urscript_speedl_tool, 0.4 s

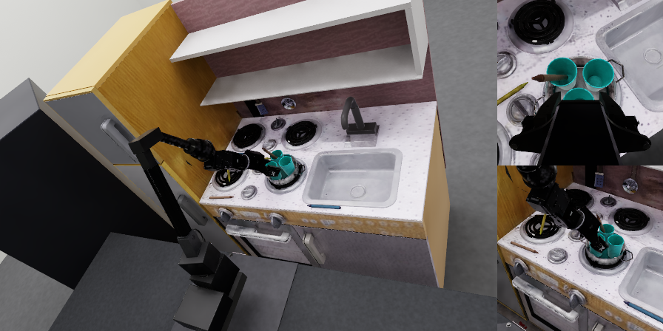R -266 685 707, 44 82 36, 59 3 -81, 47. Camera 749, -31 64 70, 90 44 0

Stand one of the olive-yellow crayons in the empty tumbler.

speedl(in_tool([0.050, -0.006, -0.069, -0.03, -0.01, 0.02]), a=5)
rq_move(40)
